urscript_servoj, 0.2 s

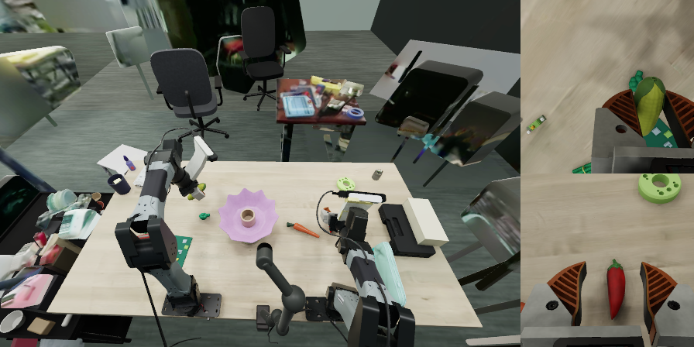R joints -13 57 23 1 -7 -3, 326 -300 114, 84 -5 -54, -8 -100 -3, 64. L joints 9 97 96 -74 12 61, 362 267 201, 28 -16 -95, -79 -60 -14, 33. Camera -130 -7 877, 66 3 -75, 3 -100 -1
servoj([-0.2266, 0.9906, 0.3928, 0.0255, -0.1289, -0.0561]) # right
rq_move(103) # right
servoj([0.1593, 1.6860, 1.6704, -1.2977, 0.2026, 1.0712]) # left
rq_move(177) # left

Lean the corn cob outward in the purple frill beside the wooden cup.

servoj([-0.2155, 1.0622, 0.2454, 0.2645, -0.0912, 0.0235]) # right
rq_move(106) # right
servoj([0.0513, 1.6097, 1.6599, -1.3107, 0.2325, 0.9542]) # left
rq_move(188) # left
